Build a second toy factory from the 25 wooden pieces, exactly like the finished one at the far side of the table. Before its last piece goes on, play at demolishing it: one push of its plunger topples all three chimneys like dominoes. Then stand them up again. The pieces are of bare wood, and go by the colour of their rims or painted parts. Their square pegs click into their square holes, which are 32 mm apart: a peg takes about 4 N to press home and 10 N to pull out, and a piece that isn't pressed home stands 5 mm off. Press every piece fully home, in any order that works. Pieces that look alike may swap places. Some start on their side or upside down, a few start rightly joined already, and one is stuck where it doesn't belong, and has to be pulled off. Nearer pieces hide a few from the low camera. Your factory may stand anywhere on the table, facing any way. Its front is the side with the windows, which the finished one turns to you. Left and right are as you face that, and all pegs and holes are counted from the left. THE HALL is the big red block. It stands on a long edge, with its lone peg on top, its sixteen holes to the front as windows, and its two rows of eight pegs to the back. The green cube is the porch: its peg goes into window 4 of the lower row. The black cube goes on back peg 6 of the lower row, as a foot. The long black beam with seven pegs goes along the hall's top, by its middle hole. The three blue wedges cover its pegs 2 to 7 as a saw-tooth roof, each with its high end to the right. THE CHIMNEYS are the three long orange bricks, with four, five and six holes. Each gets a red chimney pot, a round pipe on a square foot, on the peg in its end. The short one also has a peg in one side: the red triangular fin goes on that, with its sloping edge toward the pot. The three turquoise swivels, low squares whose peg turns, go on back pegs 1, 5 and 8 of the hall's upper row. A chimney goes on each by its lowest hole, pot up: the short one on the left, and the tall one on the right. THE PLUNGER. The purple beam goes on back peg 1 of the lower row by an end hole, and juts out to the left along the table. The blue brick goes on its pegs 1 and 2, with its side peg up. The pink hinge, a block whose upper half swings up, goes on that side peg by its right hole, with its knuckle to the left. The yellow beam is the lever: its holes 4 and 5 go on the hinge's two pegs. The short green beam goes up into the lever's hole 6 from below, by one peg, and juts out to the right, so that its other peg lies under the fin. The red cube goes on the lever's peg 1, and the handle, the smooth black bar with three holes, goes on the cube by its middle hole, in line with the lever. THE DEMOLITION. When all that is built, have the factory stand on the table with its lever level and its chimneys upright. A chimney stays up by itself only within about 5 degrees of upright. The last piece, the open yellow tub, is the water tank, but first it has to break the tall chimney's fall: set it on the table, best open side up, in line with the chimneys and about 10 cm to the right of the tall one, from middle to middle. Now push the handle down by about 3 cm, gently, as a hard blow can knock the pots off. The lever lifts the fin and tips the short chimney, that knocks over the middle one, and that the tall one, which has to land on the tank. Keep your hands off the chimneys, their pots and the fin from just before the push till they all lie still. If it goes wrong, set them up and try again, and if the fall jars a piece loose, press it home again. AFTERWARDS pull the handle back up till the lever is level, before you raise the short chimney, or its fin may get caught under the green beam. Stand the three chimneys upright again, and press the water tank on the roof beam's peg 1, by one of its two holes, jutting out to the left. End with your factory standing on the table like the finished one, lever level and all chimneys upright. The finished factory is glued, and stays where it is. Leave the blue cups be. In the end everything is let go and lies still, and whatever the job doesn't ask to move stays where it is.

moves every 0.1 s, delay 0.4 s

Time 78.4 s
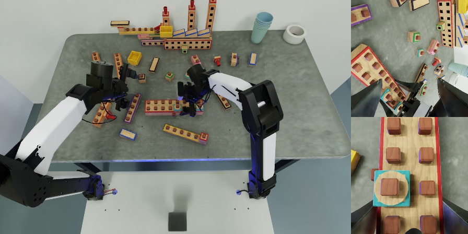C561 R503701374449586496498503600064 L463658374540567563528426561066

hold
hold
R500504500
R500508500
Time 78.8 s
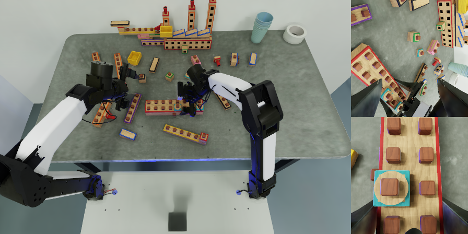C561 R503701374450587497498502600064 L463658374540567563528426561066

R500510499
R500511498499501500490
R500510498
R500510499
R500508499
R500505499
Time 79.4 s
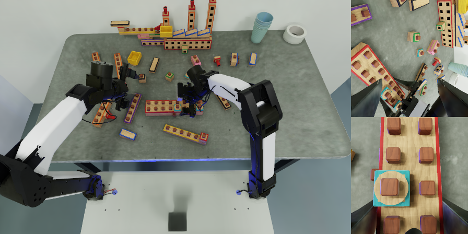C561 R503703374450586498498501600064 L463658374540567563528426561066

R500503498
R500503498
R500503498
R501503498
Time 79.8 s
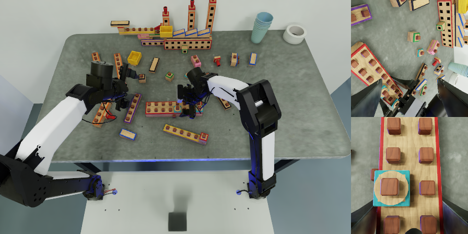C561 R503706374450586498498501600064 L463658374540567563528426561066

R501503498
R501503498
R501503499
R501502499
R501502499499500499524 L499507508499505506486
R501502499499500499524 L498513517498511511486
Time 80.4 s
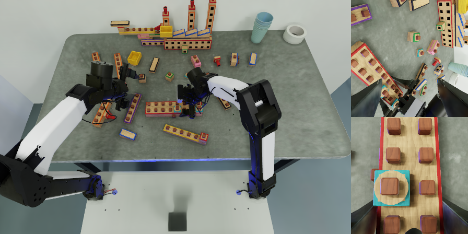C561 R503706375449586498498501600064 L463658374540567563528426561066

R505487499499500500520 L497518520497514515492
R510471500 L498518519497514515500
R509470502 L499512512498510511500
R507467502 L498511511498510509500
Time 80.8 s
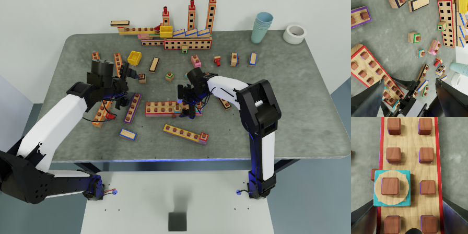C561 R503706374449586498498501600074 L462659376539569561533427560057

R507465500 L498511513498510510500
R507462501 L498513513498510511500
R505475501 L498516515497511513500
R503490499 L496517519497513515500
